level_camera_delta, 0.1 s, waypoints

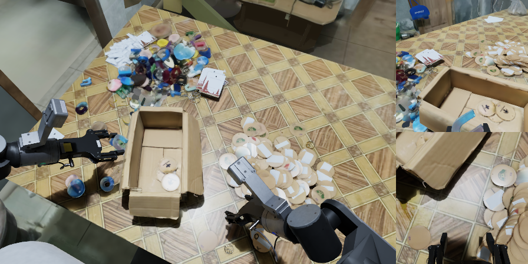R 108 680 155, -32 88 35, 80 5 60, 62. L -221 619 305, 77 53 37, 43 0 -90, 51. Camera 762, 0 88 48, 100 0 0

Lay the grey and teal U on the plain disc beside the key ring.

R520500520498526500501 L560480490505515493460
